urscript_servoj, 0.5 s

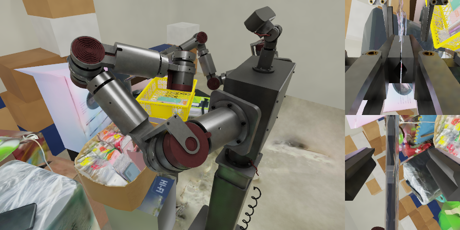R joints 160 -102 -73 -86 31 99 85, 476 30 325, 43 83 -37, -52 -11 -85, 56. L joints -45 72 -2 -130 -65 85 -38, 392 70 381, 79 -46 -41, -51 -11 -85, 1. Camera -179 703 704, 48 -67 -56, -81 -58 0
servoj([2.7958, -1.7774, -1.2764, -1.5026, 0.5334, 1.7356, 1.4874]) # right
rq_move(83) # right
servoj([-0.7824, 1.2572, -0.0319, -2.2647, -1.1365, 1.4920, -0.6662]) # left
rq_move(253) # left

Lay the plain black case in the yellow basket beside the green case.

servoj([2.7966, -1.7772, -1.2740, -1.5040, 0.5324, 1.7299, 1.4887]) # right
rq_move(255) # right
servoj([-0.7795, 1.2570, -0.0336, -2.2654, -1.1363, 1.4905, -0.6669]) # left
rq_move(255) # left
